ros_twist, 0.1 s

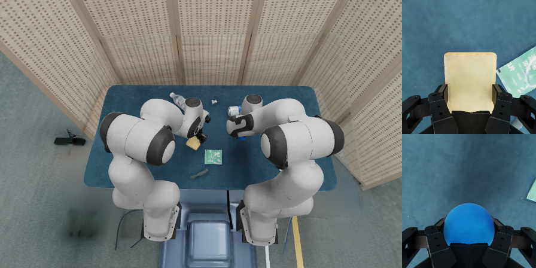R 405 -174 83, -4 1 -100, -33 94 3, 49. L 372 84 83, -6 -2 -100, -53 -85 5, 55. Camera -181 22 1218, 46 3 -89, 4 -100 -1

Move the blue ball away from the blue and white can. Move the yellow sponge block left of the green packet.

right_twist: {linear: {x: -0.155, y: 0.004, z: -0.071}, angular: {x: 0.02, y: -0.01, z: 0.08}}
right_gripper: {position: 0.039}
left_twist: {linear: {x: -0.159, y: 0.120, z: -0.034}, angular: {x: 0.02, y: 0.07, z: -0.38}}
left_gripper: {position: 0.043}
